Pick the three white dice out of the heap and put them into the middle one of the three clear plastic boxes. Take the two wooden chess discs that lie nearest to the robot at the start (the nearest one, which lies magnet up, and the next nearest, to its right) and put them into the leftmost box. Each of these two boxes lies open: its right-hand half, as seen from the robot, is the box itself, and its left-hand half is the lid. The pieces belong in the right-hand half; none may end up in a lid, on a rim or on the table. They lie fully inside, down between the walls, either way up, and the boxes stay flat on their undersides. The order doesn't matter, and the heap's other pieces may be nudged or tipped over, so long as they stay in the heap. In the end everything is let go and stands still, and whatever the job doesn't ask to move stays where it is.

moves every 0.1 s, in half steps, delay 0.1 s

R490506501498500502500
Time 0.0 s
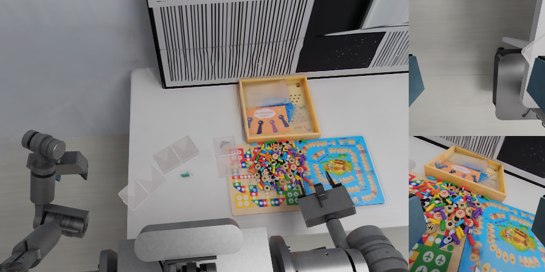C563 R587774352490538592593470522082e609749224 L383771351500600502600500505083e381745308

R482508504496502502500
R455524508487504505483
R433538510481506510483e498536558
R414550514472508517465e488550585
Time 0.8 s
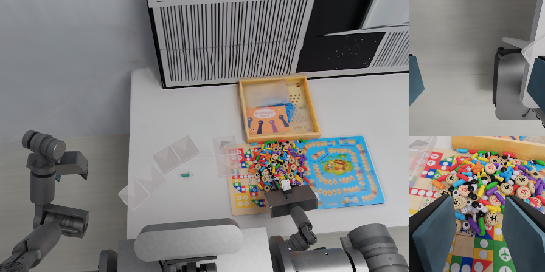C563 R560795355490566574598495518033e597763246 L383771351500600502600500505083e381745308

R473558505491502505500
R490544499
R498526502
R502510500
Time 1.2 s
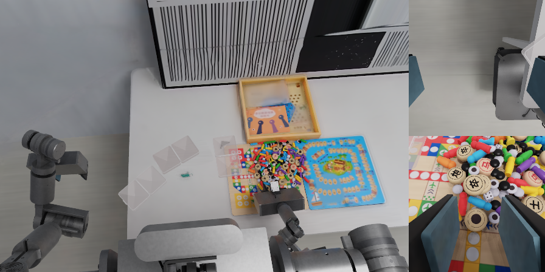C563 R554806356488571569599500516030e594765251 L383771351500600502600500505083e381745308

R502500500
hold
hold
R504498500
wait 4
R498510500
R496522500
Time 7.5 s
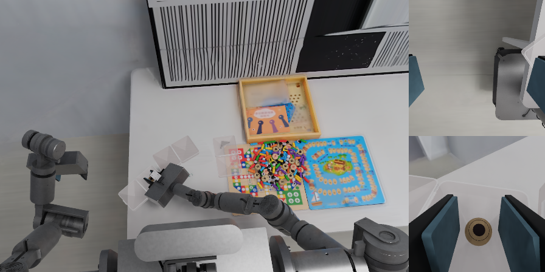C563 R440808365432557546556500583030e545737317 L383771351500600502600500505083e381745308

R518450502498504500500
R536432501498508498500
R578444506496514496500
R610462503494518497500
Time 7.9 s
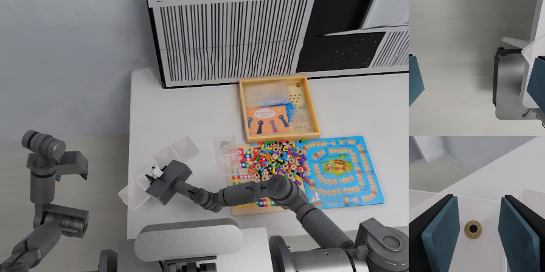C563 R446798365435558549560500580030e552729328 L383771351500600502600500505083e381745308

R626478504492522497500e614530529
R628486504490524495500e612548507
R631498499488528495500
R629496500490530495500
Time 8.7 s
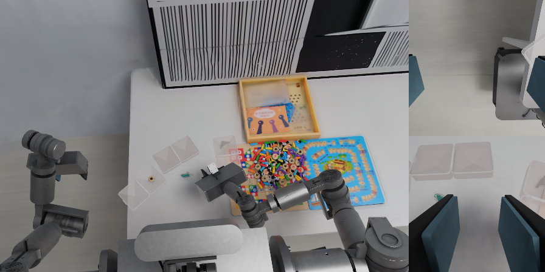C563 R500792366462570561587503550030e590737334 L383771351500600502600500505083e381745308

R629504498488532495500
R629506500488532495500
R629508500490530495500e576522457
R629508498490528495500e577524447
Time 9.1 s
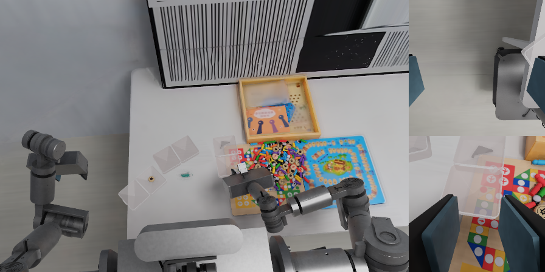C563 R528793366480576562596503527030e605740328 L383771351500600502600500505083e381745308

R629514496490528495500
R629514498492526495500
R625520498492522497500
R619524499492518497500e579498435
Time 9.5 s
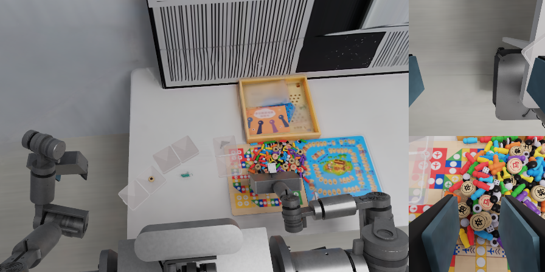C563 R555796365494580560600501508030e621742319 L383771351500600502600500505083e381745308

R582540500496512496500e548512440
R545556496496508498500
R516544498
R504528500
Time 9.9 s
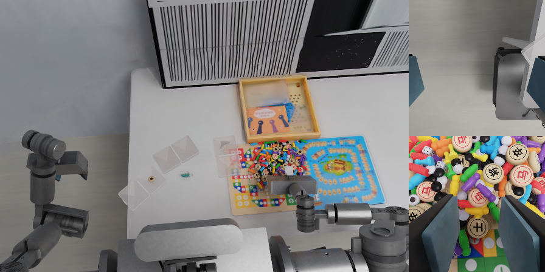C563 R569804365500582557600500500030e631742310 L383771351500600502600500505083e381745308

R498514500e495514485
R500504498e497510488
hold
hold
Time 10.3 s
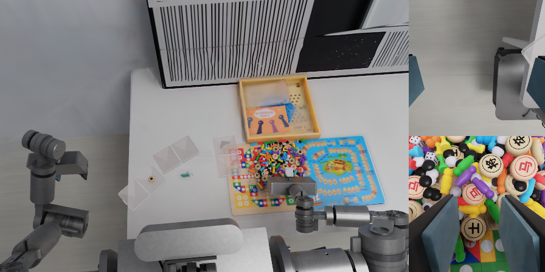C563 R569807365500582557600500500030e630744308 L383771351500600502600500505083e381745308

hold
R494512499
R492522499
R494522497
R498518498
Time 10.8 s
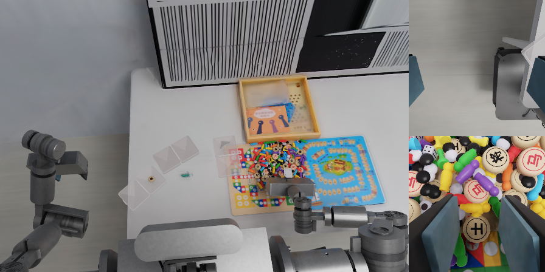C563 R569810365500582557600499500030e629745308 L383771351500600502600500505083e381745308

R500512500
R500510500e497510488
R500504500500500500488e497510488
R498502498500500500488
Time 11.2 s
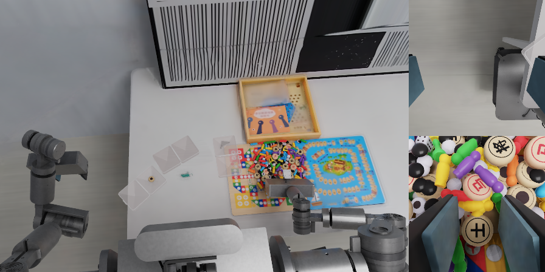C563 R568812365500582557600500500027e629746306 L383771351500600502600500505083e381745308

R500500500500500500494
R500500500500500500495
R500500500500500500495
R500500500500500500505
R500488500
R500478500
R482460500502496500500
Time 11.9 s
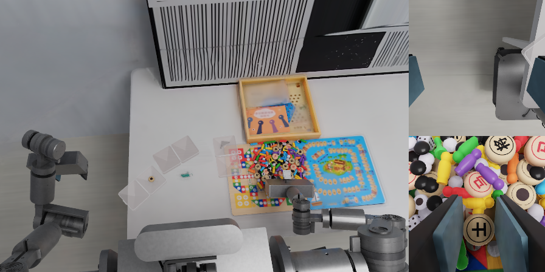C563 R568811365500582557600500500023e628747306 L383771351500600502600500505083e381745308

R464446499502494502500
R422452496504488504500
R392464496506482503500e424534515
R372476494506476503500e415538510
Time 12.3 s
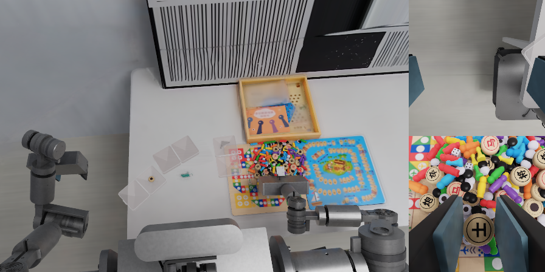C563 R557801365496581559600500507023e622748310 L383771351500600502600500505083e381745308

R366484491506474505500
R366486493506470505500
R366488493506468505500
R368490493508468505500e427510509
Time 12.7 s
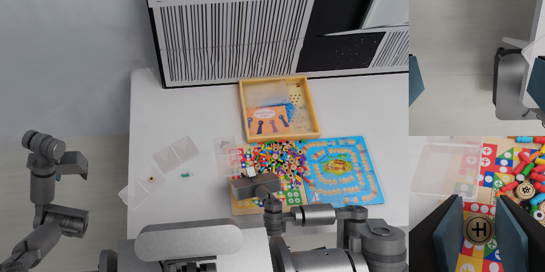C563 R529798363481578560596502527023e605752314 L383771351500600502600500505083e381745308

R370492493510468505500e427510503
R372496490508468505500
R368496491508466505500
R368496493508466505500
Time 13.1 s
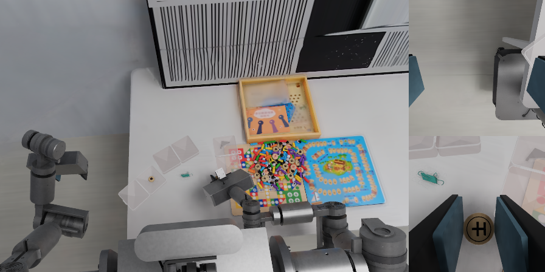C563 R501797361464574557586503550023e590753317 L383771351500600502600500505083e381745308

R368498493508468503500
R370500493508470503500e418488500
R370502493508470505500e416486494
R370508491506474505500
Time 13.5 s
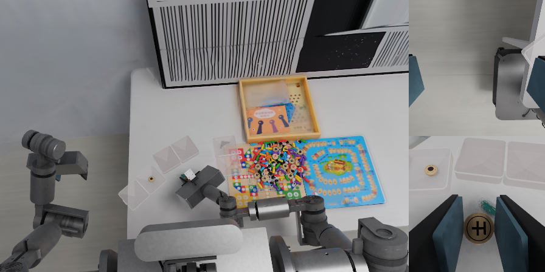C563 R473797360449569551572502570023e573749319 L383771351500600502600500505083e381745308

R370510493508476503500
R386516493506480503500
R402522493504486500500
R442524496502492500500
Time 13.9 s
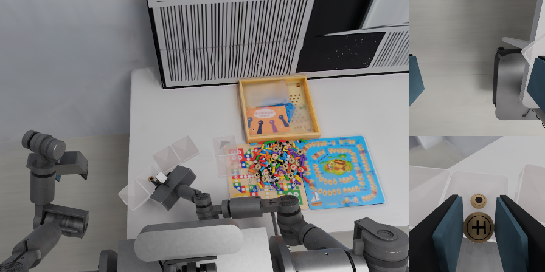C563 R448801359440566544559500581023e555744317 L383771351500600502600500505083e381745308

R474522495
R496518500
R498504500
hold
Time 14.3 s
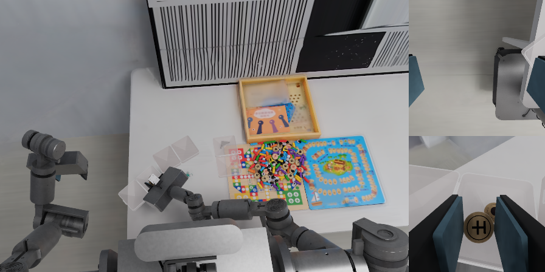C563 R442805358438566543557500582023e547741314 L383771351500600502600500505083e381745308

hold
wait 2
R500508500
R500516500
R502520500
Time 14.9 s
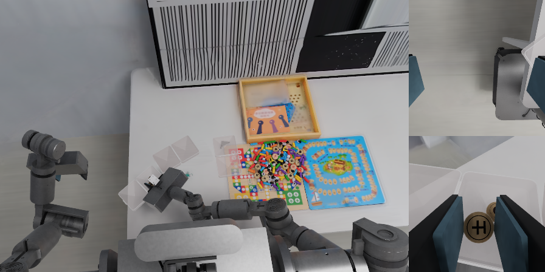C563 R442806358438566543557500582023e547741314 L383771351500600502600500505083e381745308

R502520500
R500512500502498500514
R500506502502498500507
R502504502
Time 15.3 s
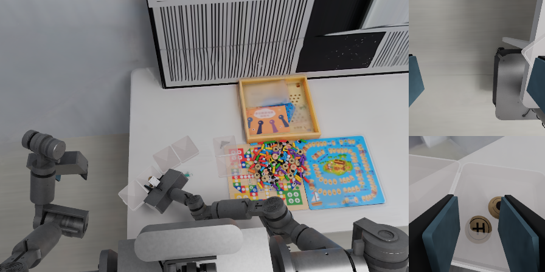C563 R442809358438565543556500583031e546740314 L383771351500600502600500505083e381745308

hold
hold
hold
R500486500
R500474500
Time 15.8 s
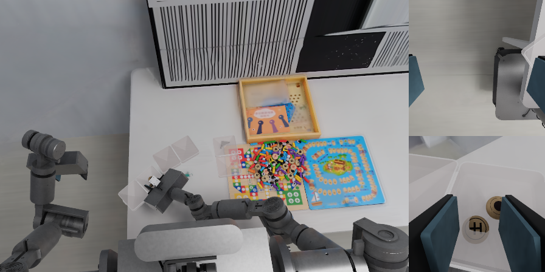C563 R442809358438565543556500583030e547739315 L383771351500600502600500505083e381745308

R516448506500506500500
R531430509498512498500
R572442521496522498500
R606458530494530499500
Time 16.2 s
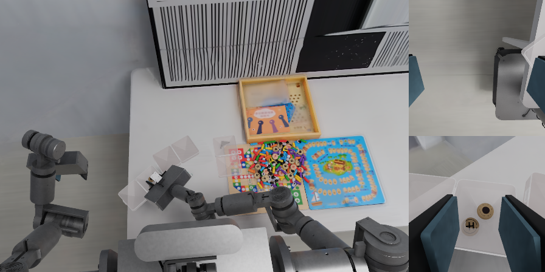C563 R447798359442566547562500578030e553738322 L383771351500600502600500505083e381745308

R621478534492536499500
R623486534492538497500
R623492532492542497492
R623494532492546499492
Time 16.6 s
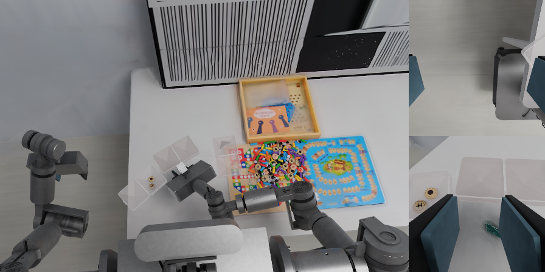C563 R473793366457570557581502558028e567741327 L383771351500600502600500505083e381745308

R624498530490548499489
R624498530490548497491
R622500530490548497500
R621502532490548497500e530524479
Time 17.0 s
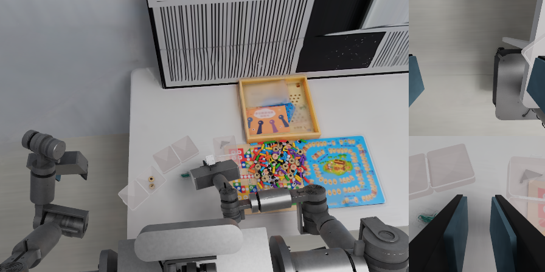C563 R500792373481574564597504525016e577745326 L383771351500600502600500505083e381745308

R623502532490548497500e530524477
R624506528490546499500
R624508530492542499500
R624512530492540497500
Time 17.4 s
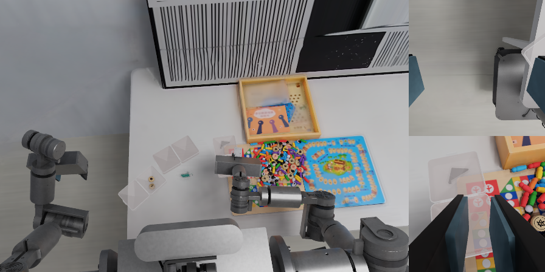C563 R526792380504579561599503490015e584748323 L383771351500600502600500505083e381745308

R618518530494536497500
R614522531494530497500e542510486
R576538521496520498500e526514480
R539554512498512500500
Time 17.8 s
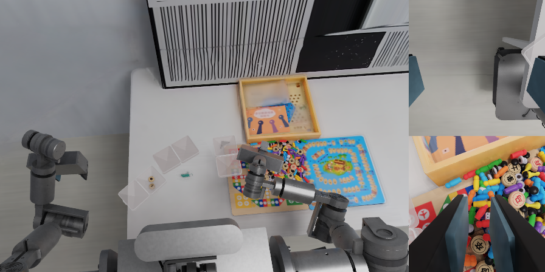C563 R550797386520581555594500466015e592749321 L383771351500600502600500505083e381745308

R516544506
R504528502
R498512500
hold
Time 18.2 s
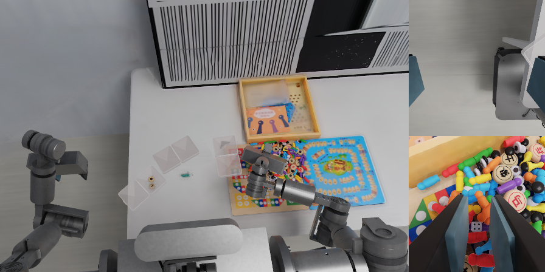C563 R554804387522582553593500462015e593751319 L383771351500600502600500505083e381745308

hold
hold
R498512500
R498522502
R498520502
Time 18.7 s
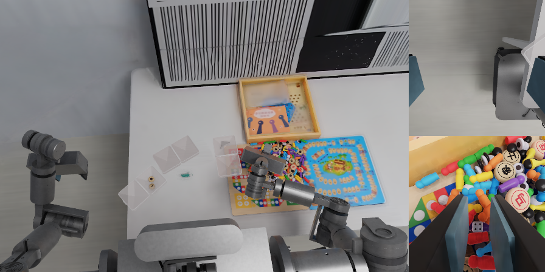C563 R553806388522582553593500462015e593751319 L383771351500600502600500505083e381745308

R500514500
R500512498
R500510500
R500504500500500500491
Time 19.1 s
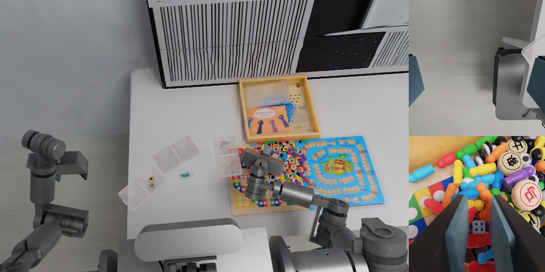C563 R553809388522582553593500462015e593752318 L383771351500600502600500505083e381745308

R500500500500500500491
hold
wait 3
R500490500
R500480500
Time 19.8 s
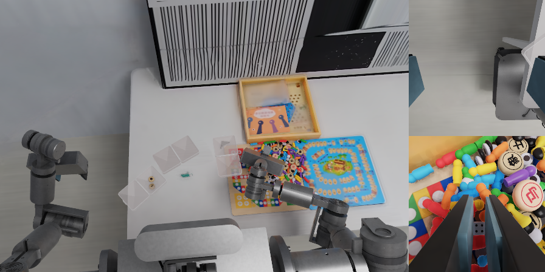C563 R553809388522582553593500462008e593752319 L383771351500600502600500505083e381745308

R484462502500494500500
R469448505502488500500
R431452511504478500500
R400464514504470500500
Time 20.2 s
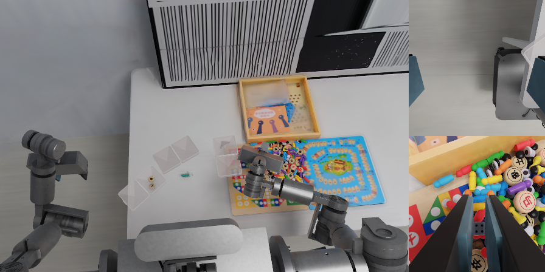C563 R548801388518581555595500469008e591750321 L383771351500600502600500505083e381745308

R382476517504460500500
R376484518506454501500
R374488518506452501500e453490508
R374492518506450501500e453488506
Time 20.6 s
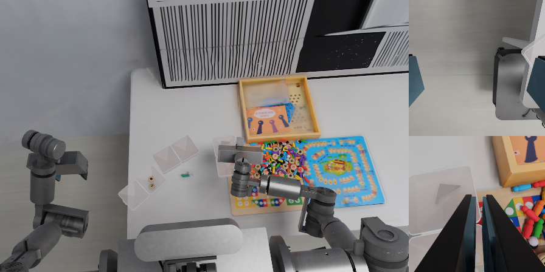C563 R523797392500580561600501499004e582746325 L383771351500600502600500505083e381745308

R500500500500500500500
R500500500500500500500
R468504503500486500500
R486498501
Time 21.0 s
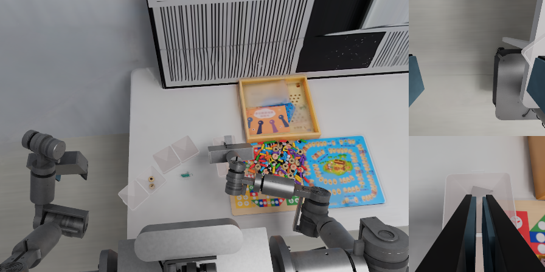C563 R513797393491579561599501513004e578745325 L383771351500600502600500505083e381745308

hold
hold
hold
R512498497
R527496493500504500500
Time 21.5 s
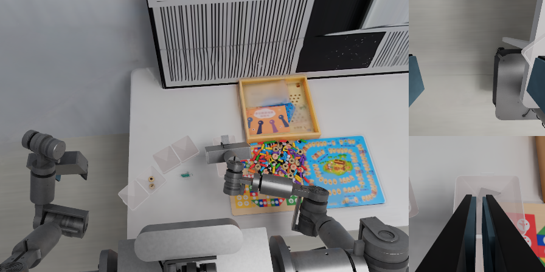C563 R512796393491579561599501514004e578745325 L383771351500600502600500505083e381745308

R558496486498516500507
R583494478496524500507
R599506473494528499509
R610520468492534499506
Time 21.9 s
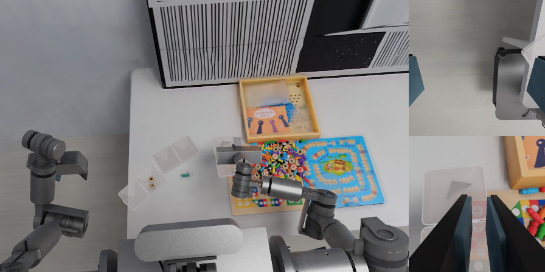C563 R526795389499580560600501501012e584748323 L383771351500600502600500505083e381745308

R570544479496524500500
R527562491498512500500e501526466
R507550495e490518475
R496532496
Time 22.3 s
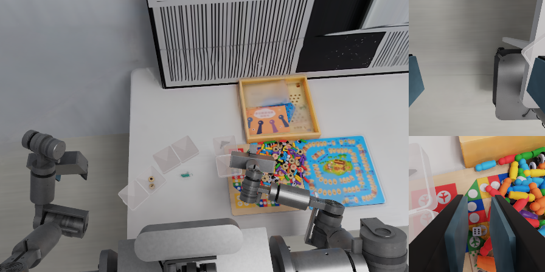C563 R539804386508582557599500486016e589753317 L383771351500600502600500505083e381745308

R496514498
hold
hold
hold
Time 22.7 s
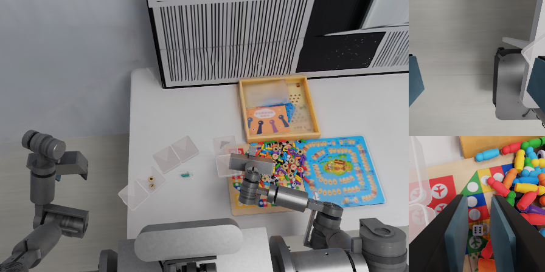C563 R538807386508582557599500485016e589754316 L383771351500600502600500505083e381745308

R500510500
R498522498
R500520496
R500514498
R500510500
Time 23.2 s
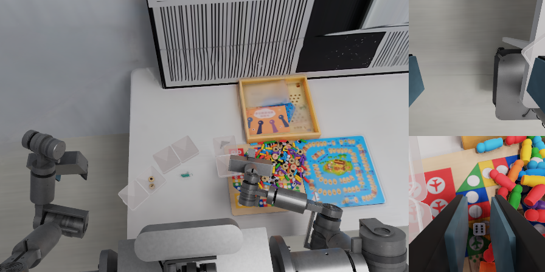C563 R538810385508582557599500485016e588754315 L383771351500600502600500505083e381745308

R500510500
R500504500500500500490
R500500500500500500490
hold
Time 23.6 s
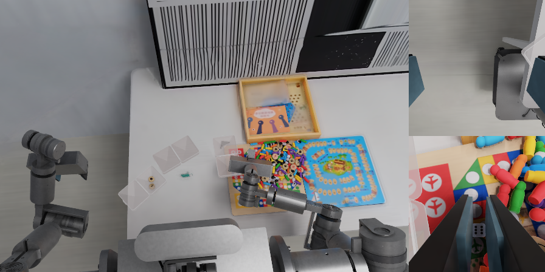C563 R538812385508582557599500485008e588754315 L383771351500600502600500505083e381745308

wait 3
R500490500
R500478500
R488458503500494500500
R477442506502490500500
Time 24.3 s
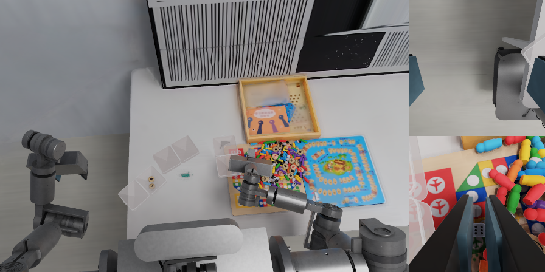C563 R538809385508582557599500486008e588754316 L383771351500600502600500505083e381745308

R438444514504480500500
R402454521504470500500
R383468525506462503500
R379480526508456503500e452478517
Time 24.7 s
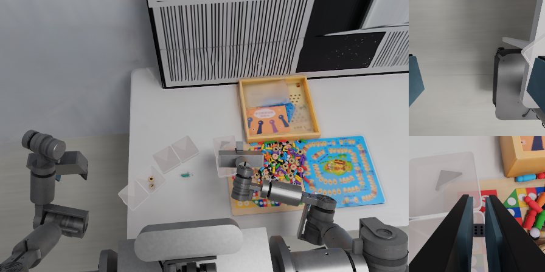C563 R522798388497580559600500504008e582749321 L383771351500600502600500505083e381745308

R377488526508454501500e448476517
R375492524506456501500
R377500526506458501500
R375506526506460503500
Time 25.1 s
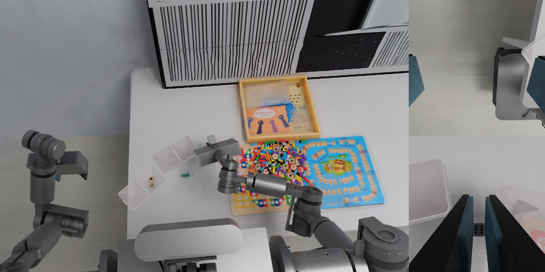C563 R495797394476578558593501538008e571743325 L383771351500600502600500505083e381745308

R393518522506468501500
R412528518504476500500
R451532509502488500500
R482526502502496500500
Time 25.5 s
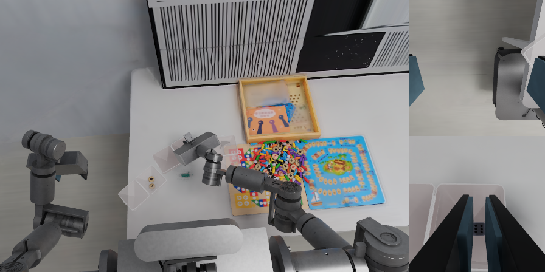C563 R475802398462575554582500557008e555736325 L383771351500600502600500505083e381745308

R496516500
R502504500e501494506
Re503494508
hold
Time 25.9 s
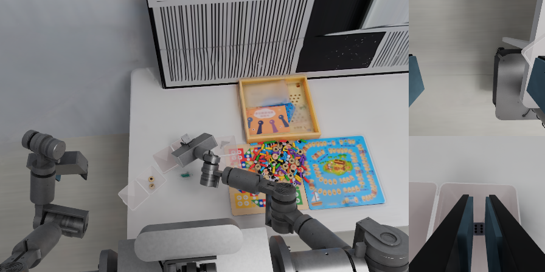C563 R473804398462575554582500558008e552735324 L383771351500600502600500505083e381745308

hold
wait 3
R498512500
R500522500
R500526498
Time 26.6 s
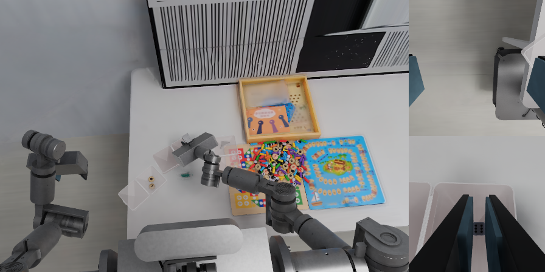C563 R474806399462575554582500558008e551735323 L383771351500600502600500505083e381745308

R500526500
R498516500500500500508
R500508500500500498508
R500504500500500500505
